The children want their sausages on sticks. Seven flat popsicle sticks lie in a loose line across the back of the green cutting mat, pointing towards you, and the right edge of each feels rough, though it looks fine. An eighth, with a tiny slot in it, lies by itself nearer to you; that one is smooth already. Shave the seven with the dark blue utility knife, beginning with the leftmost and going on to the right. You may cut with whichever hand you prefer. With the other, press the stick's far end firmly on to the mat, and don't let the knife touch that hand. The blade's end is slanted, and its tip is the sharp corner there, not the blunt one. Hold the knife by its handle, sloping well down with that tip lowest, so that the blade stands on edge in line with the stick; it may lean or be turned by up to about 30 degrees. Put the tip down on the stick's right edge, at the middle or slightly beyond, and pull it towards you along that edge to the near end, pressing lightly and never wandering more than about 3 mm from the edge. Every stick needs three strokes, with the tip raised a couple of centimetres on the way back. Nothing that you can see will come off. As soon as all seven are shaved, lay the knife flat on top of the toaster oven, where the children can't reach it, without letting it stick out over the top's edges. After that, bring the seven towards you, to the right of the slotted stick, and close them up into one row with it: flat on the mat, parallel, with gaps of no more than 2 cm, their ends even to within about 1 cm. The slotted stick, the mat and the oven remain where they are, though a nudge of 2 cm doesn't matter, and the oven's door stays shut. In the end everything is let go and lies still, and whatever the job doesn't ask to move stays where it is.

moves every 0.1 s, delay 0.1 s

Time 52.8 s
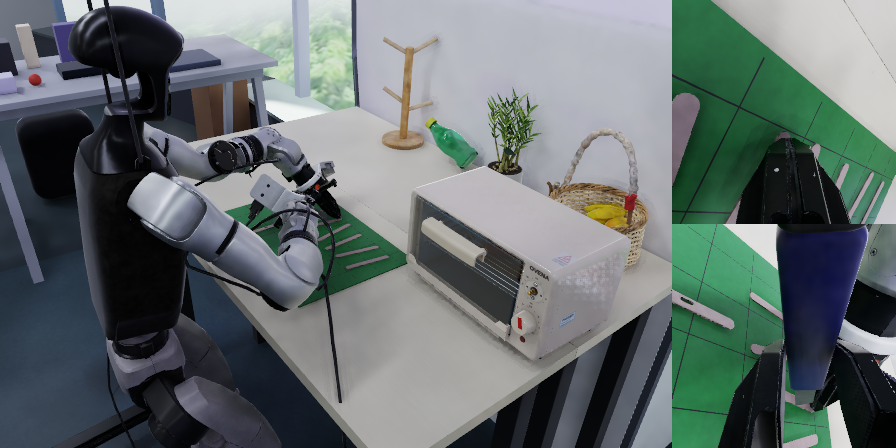C530 R472635506483528594555423533023e479618417 L498653519561579490573440467000e438610500

R498499501 L492511497500501505500
R499499501 L493511498500501505500
L493511498500500505500
L492511497500501505500
L493510498501501505500
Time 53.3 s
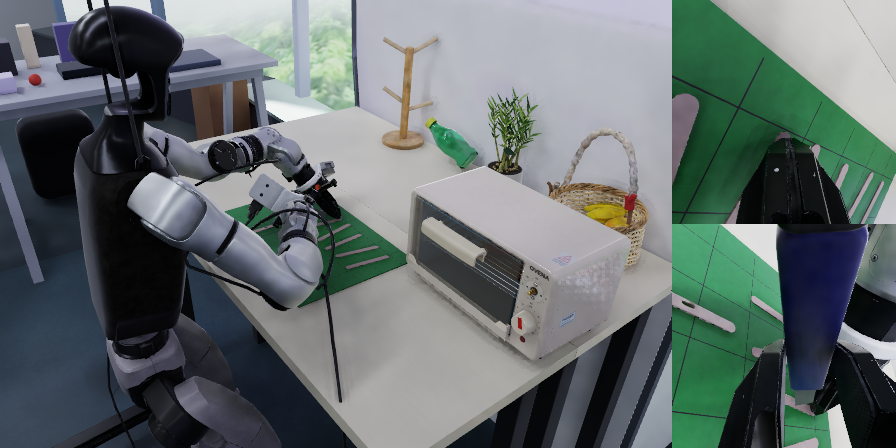C530 R472635506483528594555423533023e479618417 L498653519561579490573440467000e438609500

L493510498500501504500
L493510498500500504500
L493510498500500504500
L493510498500500504500
L493510498500500504500
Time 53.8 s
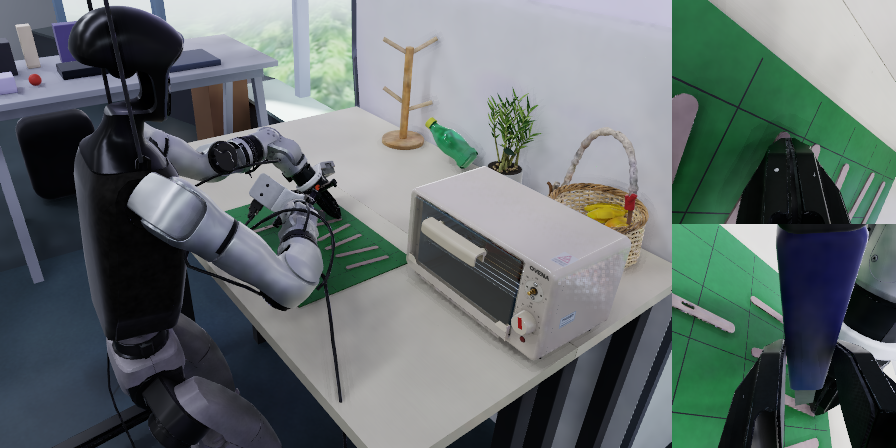C530 R472634506483528594555423533023e479618417 L498653519561579491573440467000e438610500

L493510498500500504500
R500502501 L493510498500500504500
R500505501 L493510498499500504500
R501507500 L493510498499500504500
R501507498 L493510498499500505500
